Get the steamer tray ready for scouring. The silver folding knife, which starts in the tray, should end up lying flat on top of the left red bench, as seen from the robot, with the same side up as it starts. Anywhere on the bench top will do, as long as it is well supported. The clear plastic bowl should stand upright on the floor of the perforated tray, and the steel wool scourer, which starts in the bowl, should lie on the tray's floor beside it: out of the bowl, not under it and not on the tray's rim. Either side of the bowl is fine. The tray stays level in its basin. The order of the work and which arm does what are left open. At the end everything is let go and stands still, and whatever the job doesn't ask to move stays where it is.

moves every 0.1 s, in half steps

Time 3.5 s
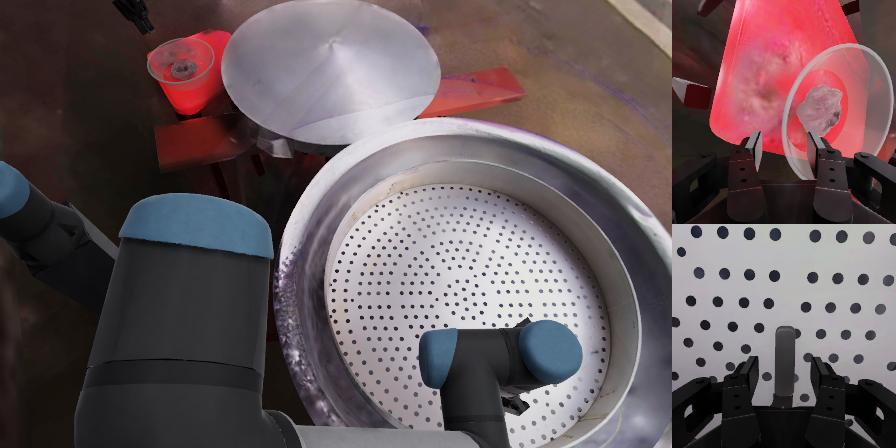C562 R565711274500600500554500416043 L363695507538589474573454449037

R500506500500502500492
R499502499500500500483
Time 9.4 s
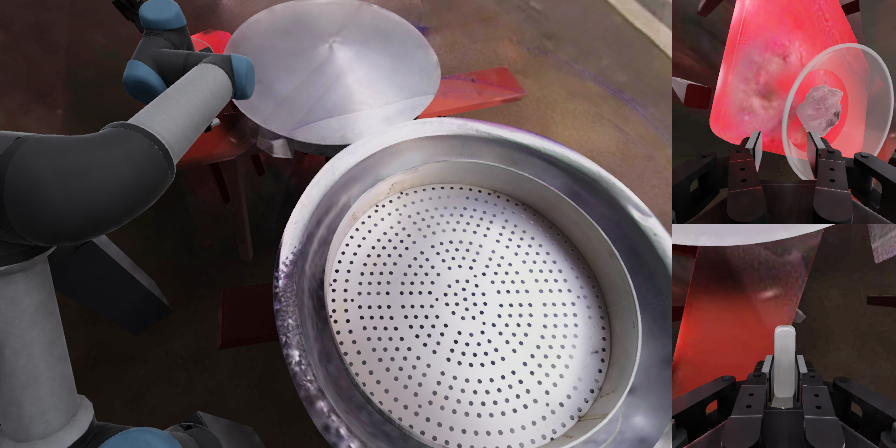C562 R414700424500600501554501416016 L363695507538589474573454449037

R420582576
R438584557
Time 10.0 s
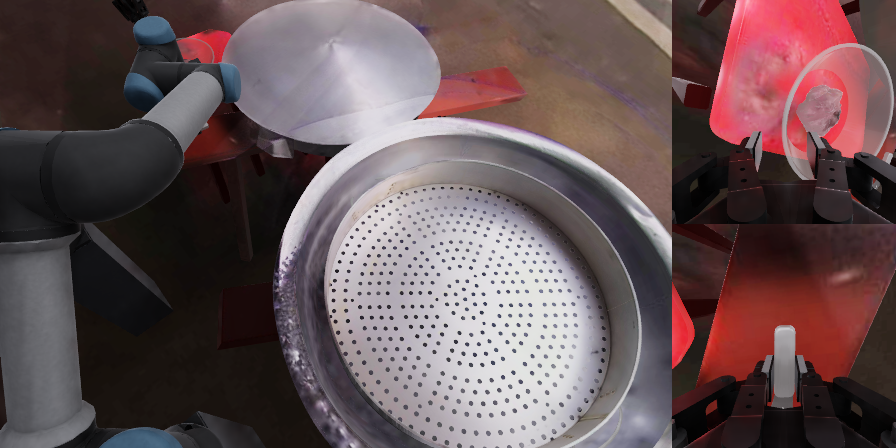C562 R402718436500600500554500416016 L363695507538589474573454449037

R493544504
R497530500
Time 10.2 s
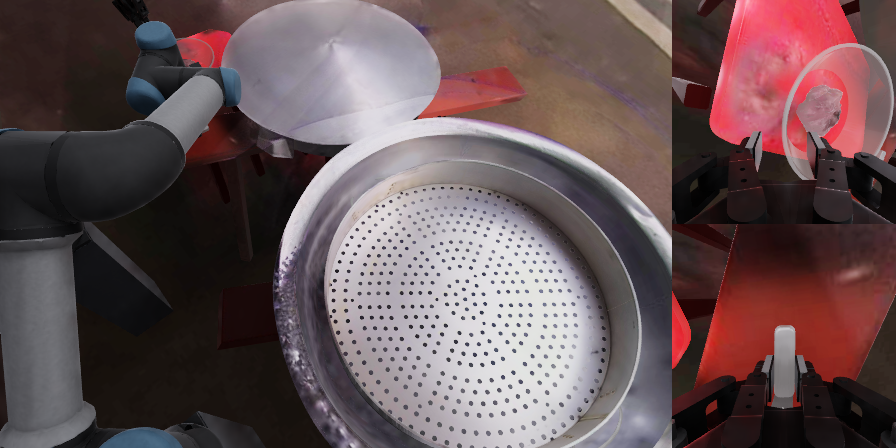C562 R401721436500600500554500416016 L363695507538589474573454449037

R499522501
R500514500
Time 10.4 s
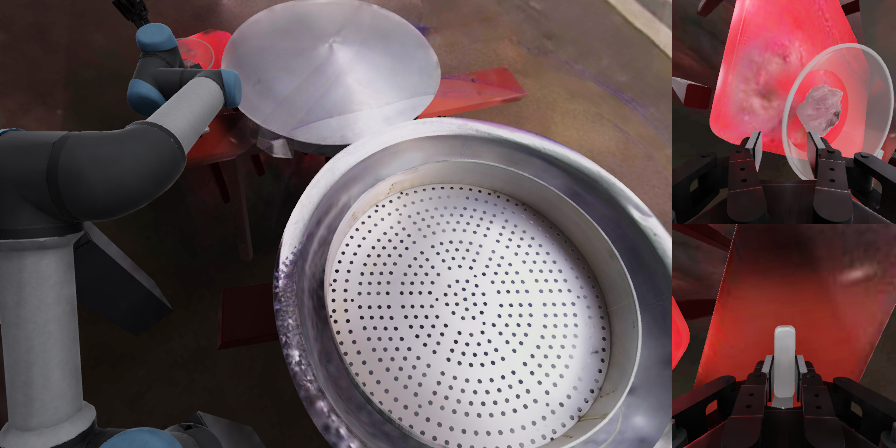C562 R401722437500600500554501416016 L363695507538589474573454449037

R499514499
R500512497
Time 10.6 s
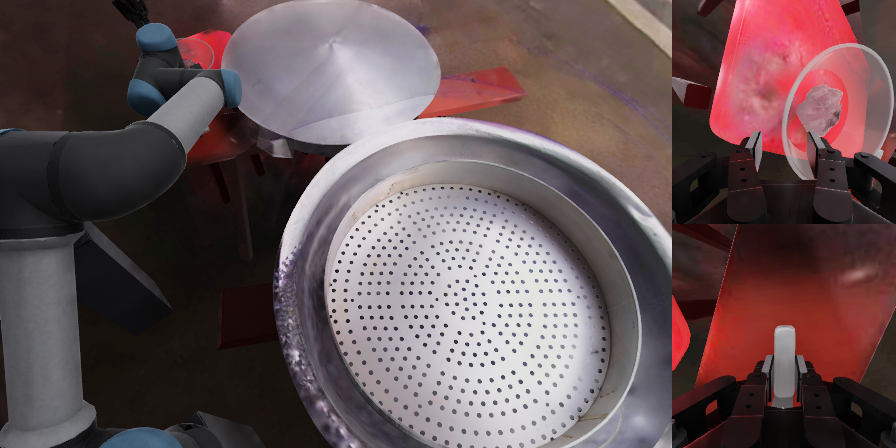C562 R401722437500600501554501416016 L363695507538589474573454449037

R500512497
R500512497
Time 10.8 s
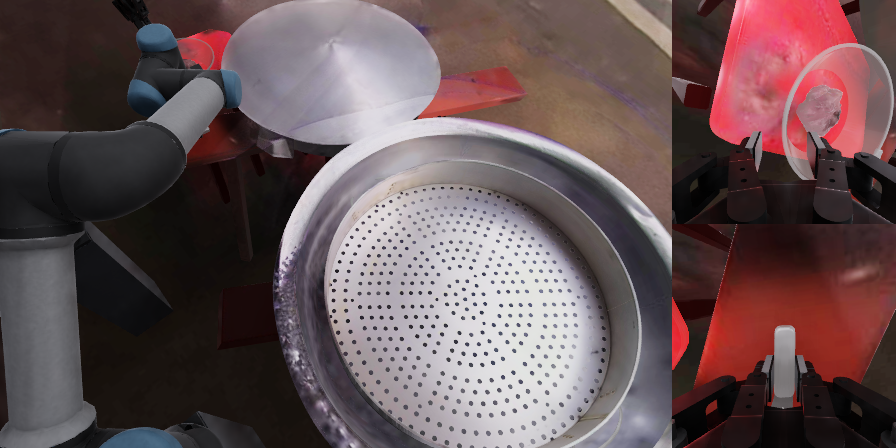C562 R401723437500600500554500416016 L363695507538589474573454449037

R500510497
R500506497
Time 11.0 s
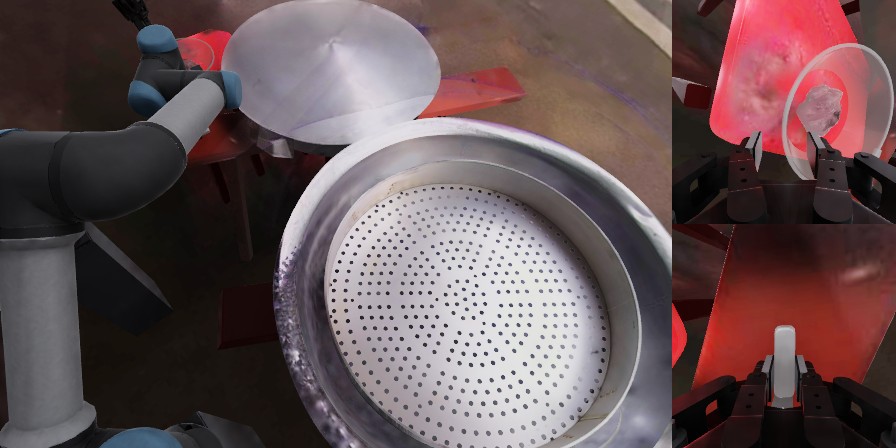C562 R401723437500600500554500416016 L363695507538589474573454449037

hold
hold
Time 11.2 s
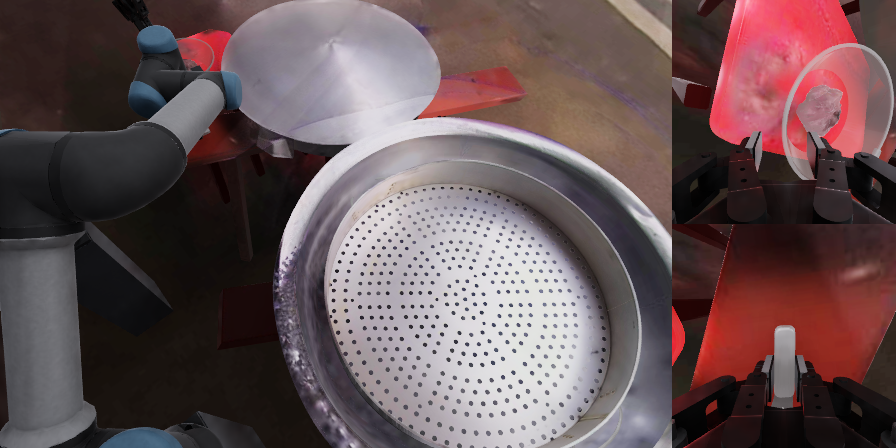C562 R401723437500600500554500416016 L363695507538589474573454449037

hold
R500504500
R500506500
R500506500500500500518
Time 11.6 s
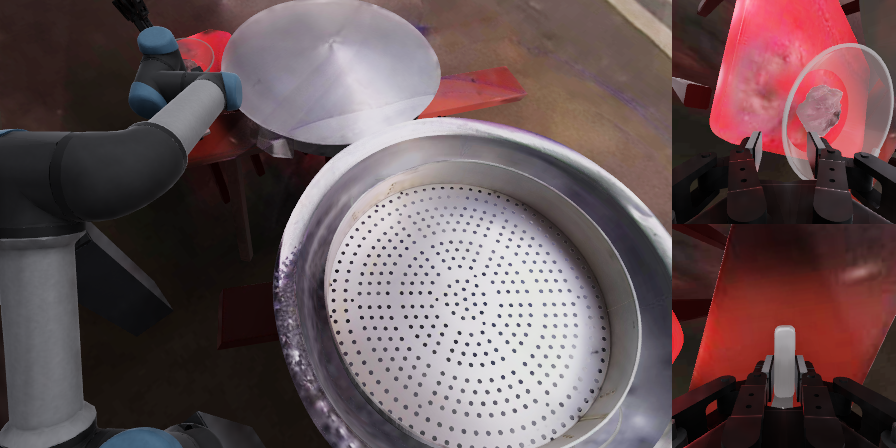C562 R401724436500600500554500416016 L363695507538589474573454449037

R500502500500500500518
R500500500500500500518
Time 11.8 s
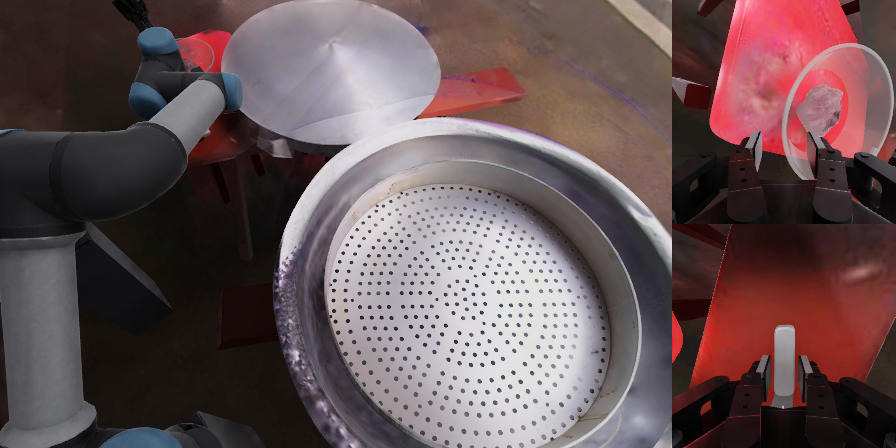C562 R401724437500600500554500416029 L363695507538589474573454449037

R500500500500500500511
R500486500
